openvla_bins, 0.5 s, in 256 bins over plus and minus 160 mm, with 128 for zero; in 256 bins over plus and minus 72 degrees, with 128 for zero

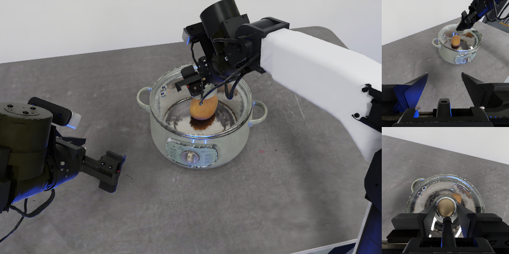R 22 -100 650, -31 10 95, 87 -38 32, 44. L -158 42 511, 32 -11 94, 91 32 -27, 83. Camera 612, 0 -64 -76

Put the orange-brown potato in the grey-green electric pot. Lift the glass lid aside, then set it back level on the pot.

128 127 128 129 128 128 217 128 128 128 128 128 128 244
